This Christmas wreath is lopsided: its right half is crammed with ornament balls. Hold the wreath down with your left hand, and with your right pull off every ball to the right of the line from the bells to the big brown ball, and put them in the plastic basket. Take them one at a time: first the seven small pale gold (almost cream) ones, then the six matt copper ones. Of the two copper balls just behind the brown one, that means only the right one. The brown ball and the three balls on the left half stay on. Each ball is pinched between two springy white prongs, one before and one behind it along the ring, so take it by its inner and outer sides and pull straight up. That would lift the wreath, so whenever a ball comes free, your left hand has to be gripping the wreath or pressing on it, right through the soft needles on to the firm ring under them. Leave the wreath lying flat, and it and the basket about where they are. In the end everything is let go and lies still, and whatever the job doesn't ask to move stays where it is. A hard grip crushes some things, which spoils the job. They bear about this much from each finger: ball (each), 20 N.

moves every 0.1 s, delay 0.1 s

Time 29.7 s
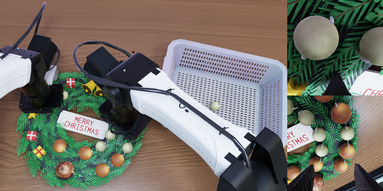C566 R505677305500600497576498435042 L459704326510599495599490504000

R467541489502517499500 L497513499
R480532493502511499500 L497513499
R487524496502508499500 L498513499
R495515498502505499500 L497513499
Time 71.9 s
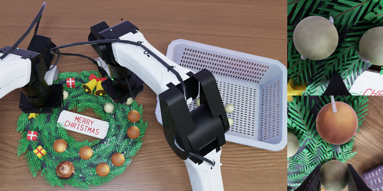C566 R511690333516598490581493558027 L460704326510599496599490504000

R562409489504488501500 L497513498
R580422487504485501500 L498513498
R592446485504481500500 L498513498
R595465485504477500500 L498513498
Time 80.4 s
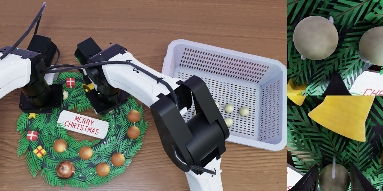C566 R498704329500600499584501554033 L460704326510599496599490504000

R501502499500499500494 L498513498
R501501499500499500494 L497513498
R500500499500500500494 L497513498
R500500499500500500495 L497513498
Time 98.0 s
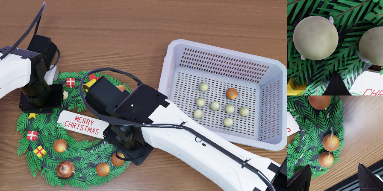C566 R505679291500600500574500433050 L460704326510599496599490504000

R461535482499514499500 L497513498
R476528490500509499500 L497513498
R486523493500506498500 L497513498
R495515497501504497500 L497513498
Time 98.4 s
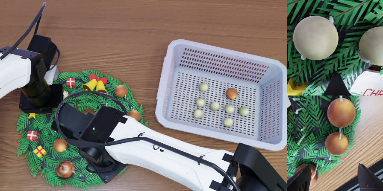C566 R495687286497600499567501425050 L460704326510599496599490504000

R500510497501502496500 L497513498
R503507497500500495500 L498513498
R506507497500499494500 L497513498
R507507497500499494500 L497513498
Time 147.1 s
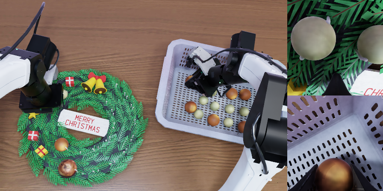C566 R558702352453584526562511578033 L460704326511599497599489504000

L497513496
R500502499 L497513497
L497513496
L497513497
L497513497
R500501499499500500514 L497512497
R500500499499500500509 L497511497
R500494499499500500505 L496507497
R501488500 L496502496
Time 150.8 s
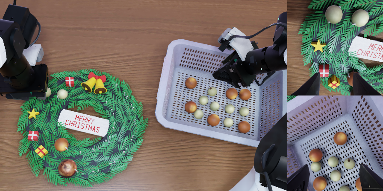C566 R569669344453585526562511578053 L454679326511599496599490504039

hold
hold
hold
hold
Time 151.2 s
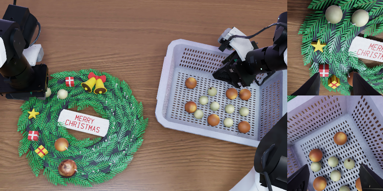C566 R569669344453585526562511578053 L454679326511599496599490504039

done
